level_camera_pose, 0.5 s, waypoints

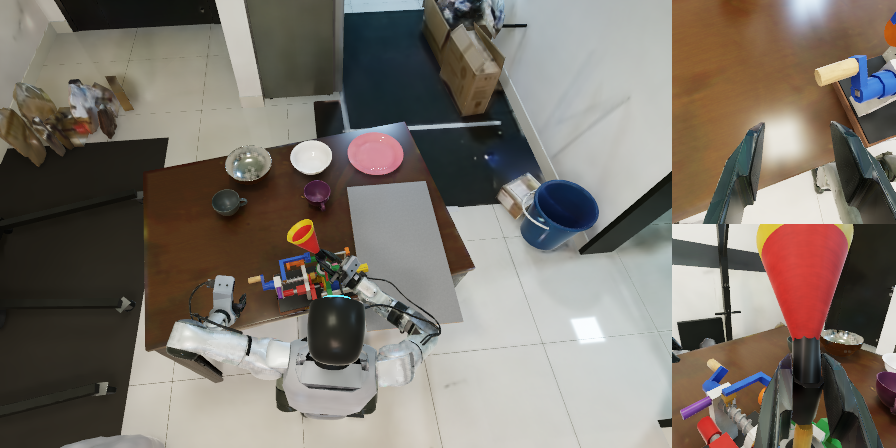R -39 1008 496, -80 -24 56, 58 -2 82, 21. L -288 1086 404, 10 62 78, 99 0 -12, 49. Camera 1235, 0 86 51, 100 0 0
R490752374420476556558498582021 L428771351510562578599500488049

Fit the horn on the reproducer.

R491752374412476540543493590006 L428771351510562578599500488050
